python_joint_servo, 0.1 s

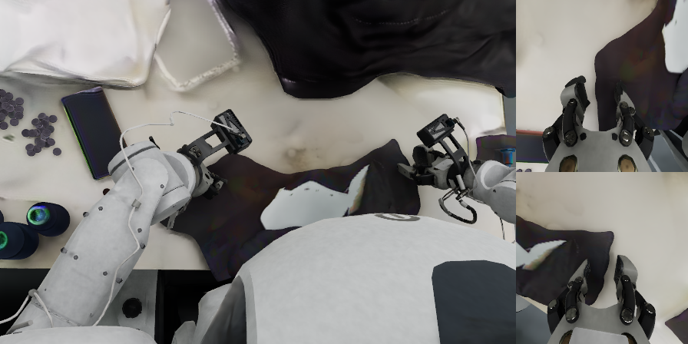R joints -60 -4 15 -103 -23 -5 11, 285 -364 33, 38 33 -86, 53 -85 -9, 46. L joints 98 -70 -63 -108 77 -27 -52, 260 67 32, 24 -50 -83, -82 -56 9, 48. Camera 110 203 858, 17 -26 -95, -3 -96 26
right.servo_j([-1.053, -0.072, 0.257, -1.794, -0.409, -0.087, 0.190])
right.gripper.move(0.046)
left.servo_j([1.708, -1.226, -1.099, -1.890, 1.348, -0.463, -0.907])
left.gripper.move(0.048)

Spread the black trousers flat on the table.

right.servo_j([-1.058, -0.089, 0.251, -1.772, -0.418, -0.088, 0.182])
left.servo_j([1.703, -1.229, -1.092, -1.865, 1.361, -0.465, -0.887])
left.gripper.move(0.049)
